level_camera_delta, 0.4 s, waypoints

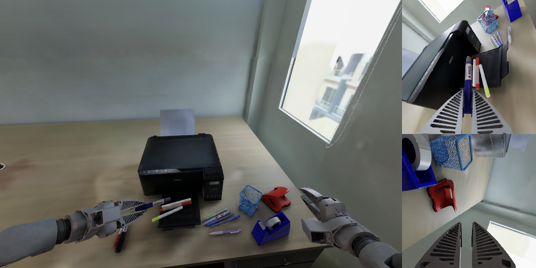R 396 510 415, 6 38 92, -22 -90 38, 24. L -223 559 390, 52 55 65, 30 59 -75, 17. Base. Camera 675, 0 51 86, 100 0 0

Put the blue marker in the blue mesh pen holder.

R500500500500500500501 L612475512542537533483 B500500500
